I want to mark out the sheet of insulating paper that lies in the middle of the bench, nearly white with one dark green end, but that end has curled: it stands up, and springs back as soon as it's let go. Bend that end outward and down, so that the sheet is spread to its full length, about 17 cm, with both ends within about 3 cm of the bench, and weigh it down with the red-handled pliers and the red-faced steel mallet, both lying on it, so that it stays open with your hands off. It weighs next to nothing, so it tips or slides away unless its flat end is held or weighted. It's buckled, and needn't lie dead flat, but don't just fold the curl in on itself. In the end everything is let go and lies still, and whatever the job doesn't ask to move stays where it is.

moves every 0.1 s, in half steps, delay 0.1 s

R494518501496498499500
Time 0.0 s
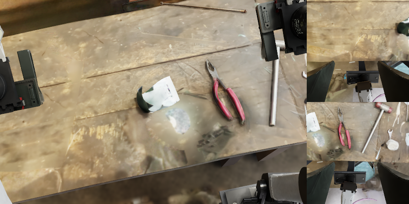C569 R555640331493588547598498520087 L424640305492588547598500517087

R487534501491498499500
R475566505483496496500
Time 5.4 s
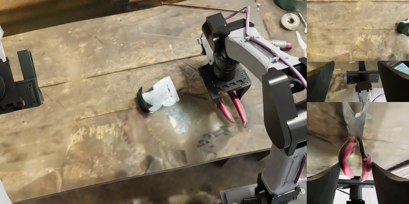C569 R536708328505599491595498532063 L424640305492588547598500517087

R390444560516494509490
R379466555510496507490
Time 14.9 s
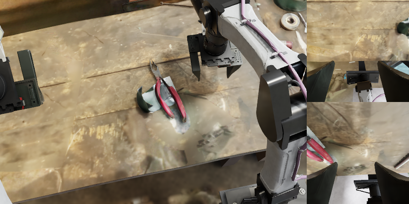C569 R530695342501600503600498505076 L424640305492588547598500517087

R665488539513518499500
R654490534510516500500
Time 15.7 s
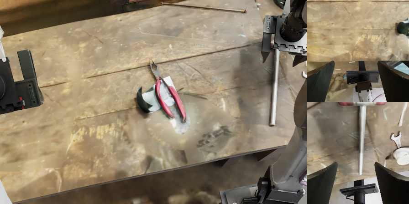C569 R573695351504599510598498480076 L424640305492588547598500517087

R513498516
R507496515
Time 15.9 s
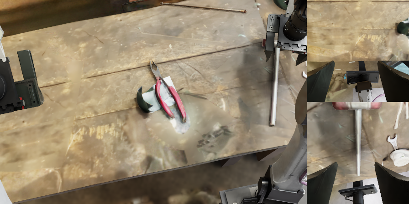C569 R575695352504599510598498480076 L424640305492588547598500517087

R505496513
R505496513
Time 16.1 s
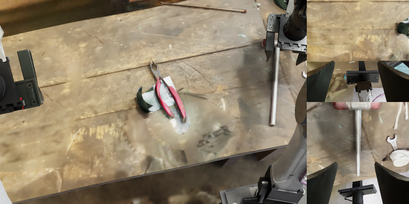C569 R575695352505599510598498481076 L424640305492588547598500517087

R505496513
R504498508
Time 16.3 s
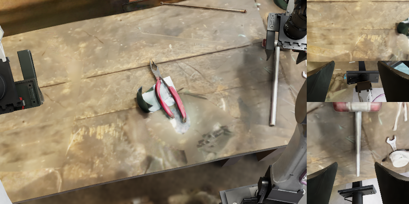C569 R575694353504599511598498481076 L424640305492588547598500517087

hold
hold
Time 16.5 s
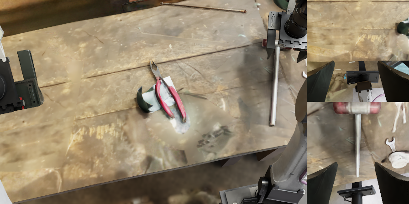C569 R576694354504599511598498481076 L424640305492588547598500517087

hold
hold
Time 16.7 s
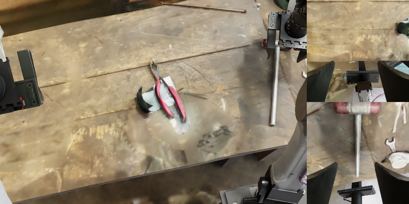C569 R576694354503599511598499482076 L424640305492588547598500517087

hold
R501516503500502500469
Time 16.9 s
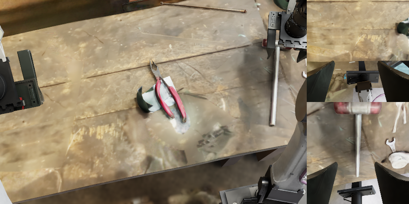C569 R576694354503599511598499482076 L424640305492588547598500517087

R502532504500502500469
R503560507500500500482
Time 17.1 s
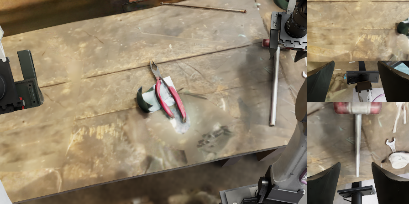C569 R576695355503599512598499482055 L424640305492588547598500517087

R503584502
R500594493492498502500
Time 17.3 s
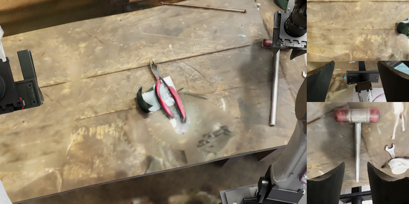C569 R576698357504599515598499482046 L424640305492588547598500517087

R501588488492498502500
R499566487494500501500
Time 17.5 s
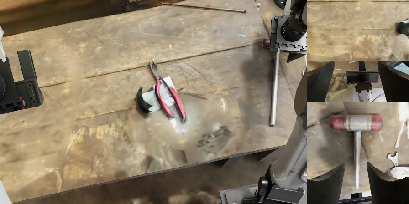C569 R577705358504599514598499482046 L424640305492588547598500517087

R499548487
R497532486
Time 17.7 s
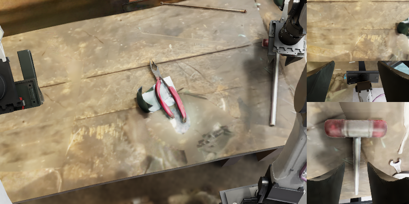C569 R577710358504599514598499482046 L424640305492588547598500517087

R496524485
R496518485
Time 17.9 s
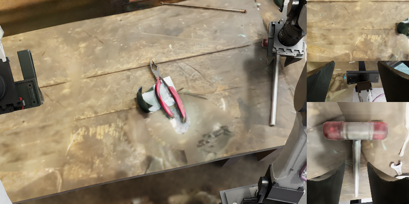C569 R577711358504599514598499482046 L424640305492588547598500517087

R496518485
R497518486
R496518485
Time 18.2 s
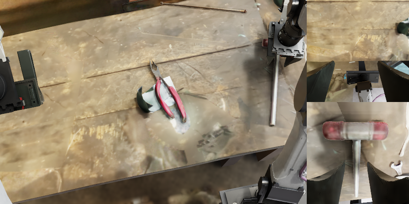C569 R577711358504599514598499482046 L424640305492588547598500517087

R496512488
R498506492
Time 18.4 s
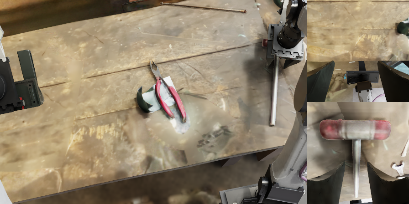C569 R577712357503599512598499482046 L424640305492588547598500517087

hold
hold
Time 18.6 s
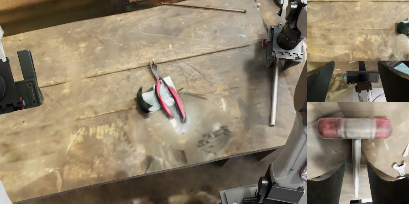C569 R577713356503599512598499482046 L424640305492588547598500517087

hold
hold
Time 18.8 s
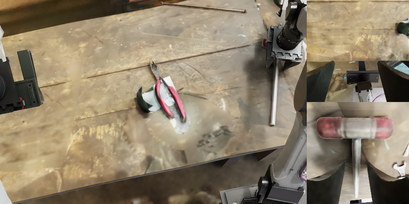C569 R577713356503599512598499482046 L424640305492588547598500517087

R500498500500500500460
R500498500500500500460
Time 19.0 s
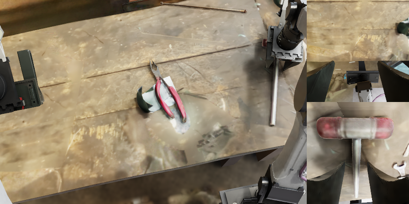C569 R577713356503599512598499482036 L424640305492588547598500517087

R501498503500500500475
R499498502500498500488
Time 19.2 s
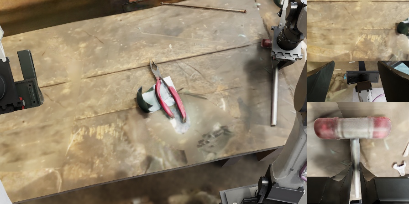C569 R577713356503599512598499482014 L424640305492588547598500517087

R499498502500498500488
R499498502500498500488
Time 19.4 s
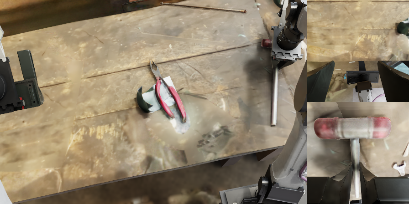C569 R577713356503599512598499482014 L424640305492588547598500517087

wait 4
R499480502
R499460502500496500490
R491442503503490499490
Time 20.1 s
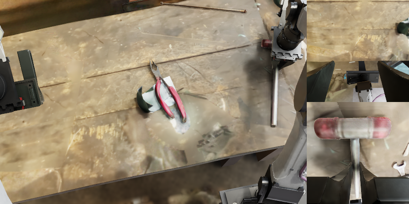C569 R577713355503599510598499483014 L424640305492588547598500517087

R485430511508486498490
R453434501514480497490
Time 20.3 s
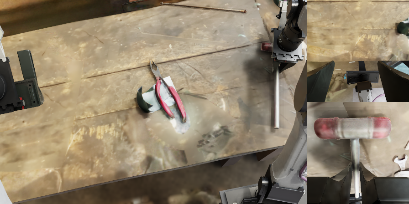C569 R576711353502600505599499485014 L424640305492588547598500517087

R421438487516476499490
R385446462516470499490
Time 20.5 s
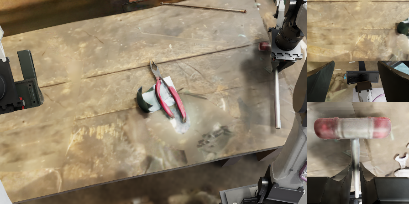C569 R573710352502600505599499490014 L424640305492588547598500517087

R370456449514470500490
R364466440512470501490
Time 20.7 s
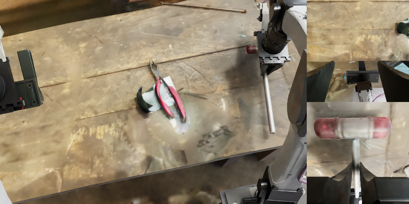C569 R562707348501600506600499500014 L424640305492588547598500517087

R364470440512474501490
R366472441512476501490
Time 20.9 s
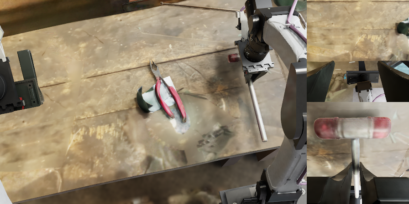C569 R548707340500600506599499515014 L424640305492588547598500517087

R367472442513478502490
R379474446513482502490
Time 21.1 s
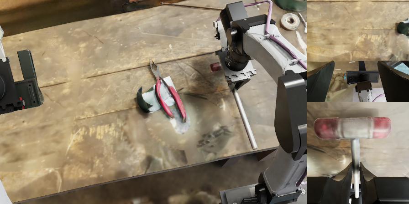C569 R536706334499600506597499525014 L424640305492588547598500517087

R389474450513484502490
R408476461512490504490
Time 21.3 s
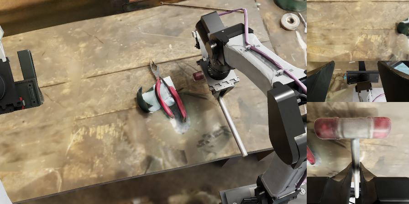C569 R528706330498600506595500531014 L424640305492588547598500517087

R424476469512494504490
R449476482512500501490
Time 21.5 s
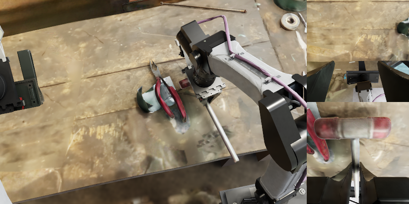C569 R519706326498600506593500538014 L424640305492588547598500517087

R465476491512502501490
R483476503513506502490
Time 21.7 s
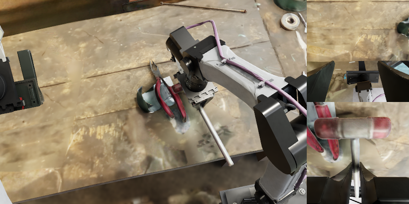C569 R515706323497600506592500540014 L424640305492588547598500517087

R492476509512506504490
R496476512511506502490
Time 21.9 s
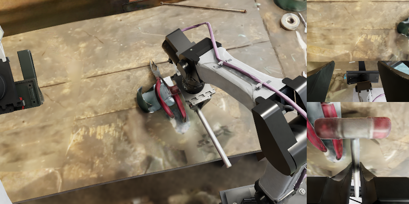C569 R514706322498600506592500540014 L424640305492588547598500517087

R496476512512506504490
R496476512512506504490
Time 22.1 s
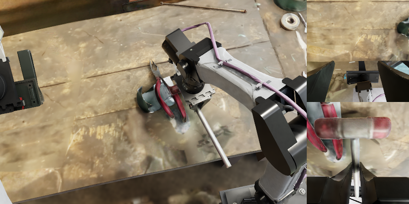C569 R514706322498600506592500540014 L424640305492588547598500517087

R496476512511506502490
R498478511511504502490
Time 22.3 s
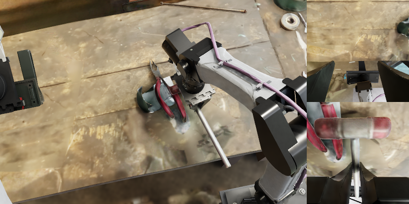C569 R514706323498600507592500539014 L424640305492588547598500517087

R496482509509502501490
R497488508506502502490
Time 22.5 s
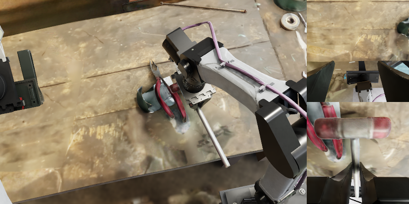C569 R514704323497600509593499538014 L424640305492588547598500517087

R497494505
R498498503
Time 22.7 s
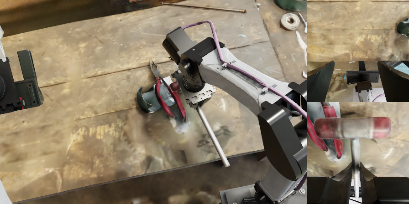C569 R514703323497599510593499537014 L424640305492588547598500517087

R498498503
hold
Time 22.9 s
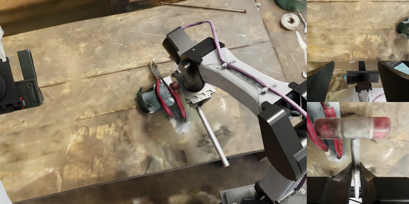C569 R514703324497599511593499537014 L424640305492588547598500517087

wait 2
R479500495
R462500488
R434502479
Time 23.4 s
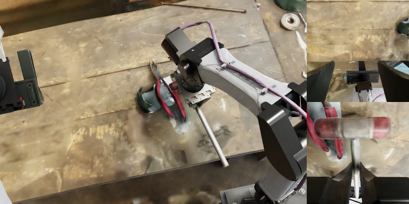C569 R513703323497599511593498538014 L424640305492588547598500517087

R417506476
R416512474
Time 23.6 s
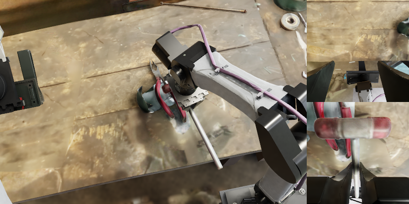C569 R507702321495599513592499539014 L424640305492588547598500517087

R426524470493508495490
R442528472493508493490
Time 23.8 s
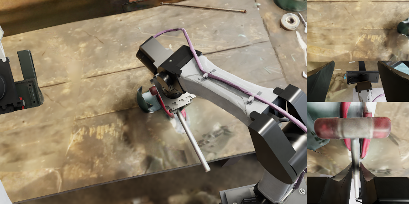C569 R499701319493599515591500540014 L424640305492588547598500517087

R449526475493508493490
R453524477494508491490
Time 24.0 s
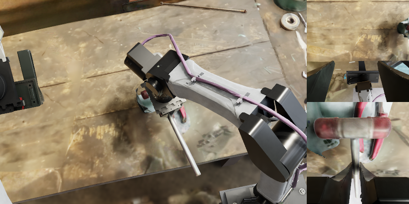C569 R493702317493599514592500540014 L424640305492588547598500517087

R452524479496506492490
R450526478496506492490
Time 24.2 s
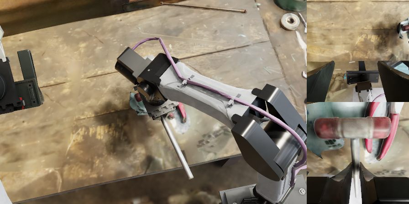C569 R487702315494599514592500539014 L424640305492588547598500517087

R452528474496506492490
R455532477499506494490
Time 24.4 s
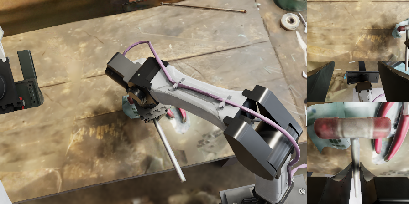C569 R482702313493599515592500539014 L424640305492588547598500517087

R459536479502506494490
R461540483505504496490
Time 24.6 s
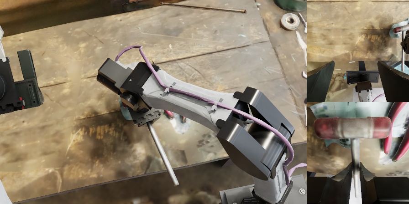C569 R480702311494599515592500539014 L424640305492588547598500517087

R462542488507504497490
R476542493505504496490
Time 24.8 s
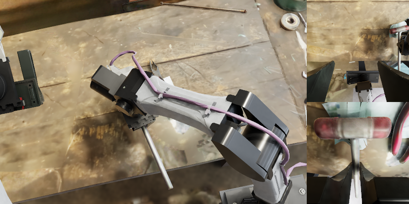C569 R476704310492598518592501539014 L424640305492588547598500517087

R489546495505506493490
R501542498501504491490
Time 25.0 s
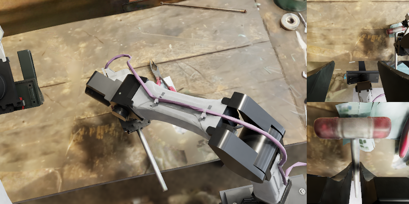C569 R473704309490597520592502539014 L424640305492588547598500517087

R511540498498504489490
R517542497496502488490
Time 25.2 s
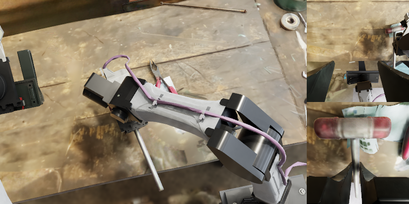C569 R471704309489597522593502538014 L424640305492588547598500517087

R517542497496502488490
R517542497496502488490
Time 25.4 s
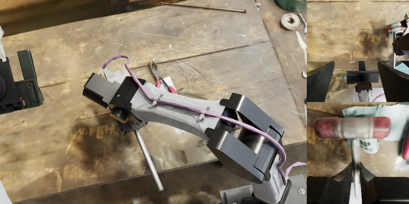C569 R471704309489597522593502538014 L424640305492588547598500517087

R518542495496502488490
R518536495496502488490
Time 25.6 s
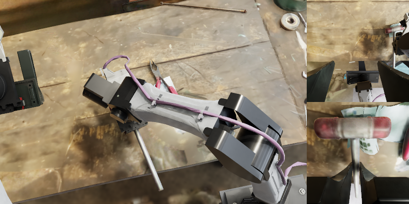C569 R471706309490597522593501537014 L424640305492588547598500517087

R516524494497502491490
R515518493496500492490
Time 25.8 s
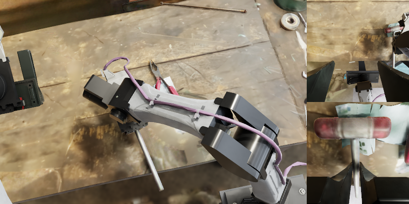C569 R472708310491597522593500537014 L424640305492588547598500517087

R511512495
R506504495
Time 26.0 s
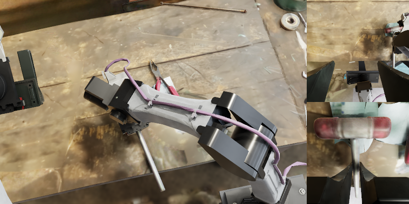C569 R472709309493597521593498537014 L424640305492588547598500517087

R505502496
R504500498
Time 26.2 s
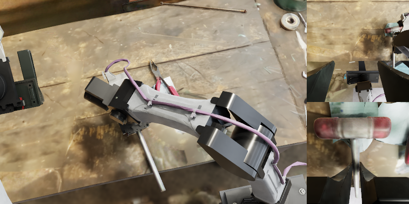C569 R472709309493597521593498537014 L424640305492588547598500517087

hold
hold
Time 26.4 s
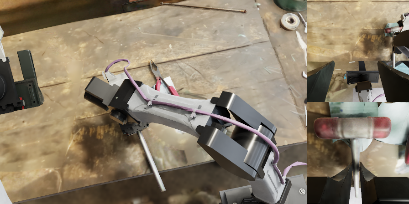C569 R473709309494598521593498537014 L424640305492588547598500517087

hold
hold
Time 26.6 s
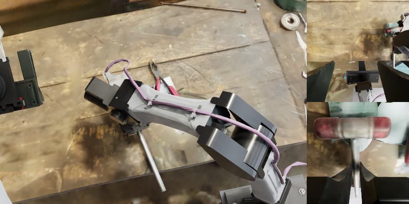C569 R473709309494598521593498537014 L424640305492588547598500517087

R498500499500500500526
R498500499500500500526
R498500499500500500520
